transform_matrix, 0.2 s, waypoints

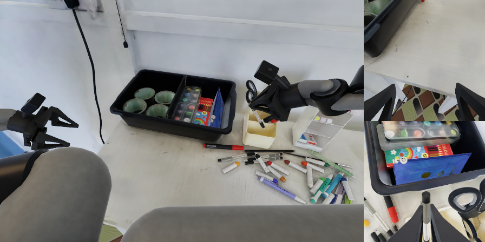R 454 -147 171, 51 52 -68, 83 -50 24, 8. L 406 391 106, 4 -86 -50, -100 -5 -1, 69. Base. Camera 63 61 512, 69 0 -72, -1 -100 -1
right matrix: 0.212 0.833 0.511 0.454 0.692 -0.497 0.524 -0.147 0.690 0.242 -0.682 0.171; gripper: 0.008
left matrix: 0.018 -0.999 0.043 0.406 -0.503 -0.047 -0.863 0.391 0.864 -0.006 -0.503 0.106; gripper: 0.069
base: 0.000 0.000 0.000

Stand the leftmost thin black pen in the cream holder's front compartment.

right matrix: 0.224 0.826 0.516 0.455 0.717 -0.499 0.487 -0.152 0.661 0.261 -0.704 0.143; gripper: 0.000
left matrix: 0.018 -0.999 0.043 0.405 -0.503 -0.047 -0.863 0.391 0.864 -0.006 -0.503 0.106; gripper: 0.070
